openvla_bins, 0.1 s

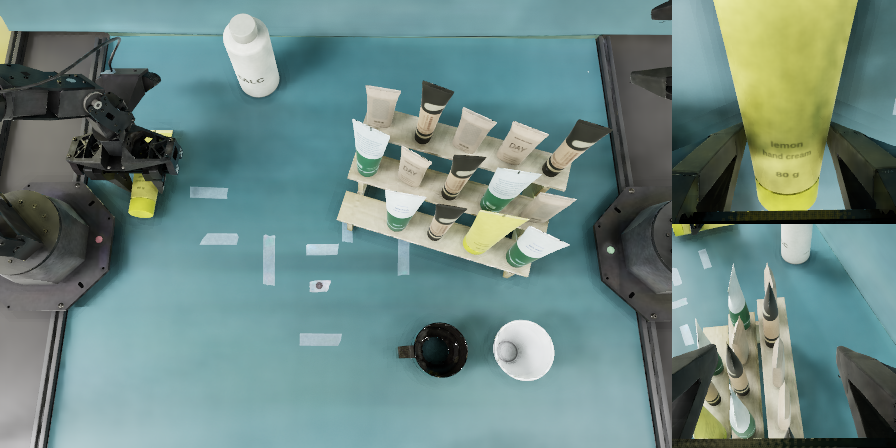R 268 -149 423, -78 -19 60, 41 -88 24, 62. L -304 -61 807, 3 47 88, 100 1 -4, 42. Camera 778, -3 -27 -96

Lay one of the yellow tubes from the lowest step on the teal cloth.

128 128 128 128 128 128 255 128 128 130 126 128 128 122
